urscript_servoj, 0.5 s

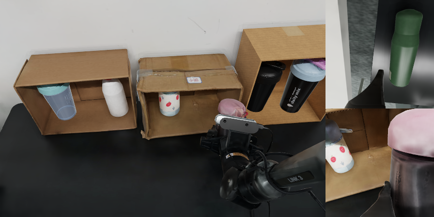R joints 44 121 -49 63 -54 -17, 414 -119 111, 90 -13 -42, -18 -98 -9, 66. L joints 38 119 -80 4 65 25, 280 521 99, -18 -3 -98, 17 -99 0, 78. Camera 15 44 635, 68 1 -73, -2 -100 -3
servoj([0.7642, 2.1115, -0.8630, 1.0986, -0.9466, -0.3003]) # right
rq_move(84) # right
servoj([0.6669, 2.0709, -1.4008, 0.0763, 1.1415, 0.4288]) # left
rq_move(53) # left

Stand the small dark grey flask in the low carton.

servoj([0.7428, 2.4425, -1.2280, 1.0557, -1.1444, -0.3904]) # right
rq_move(122) # right
rq_move(52) # left
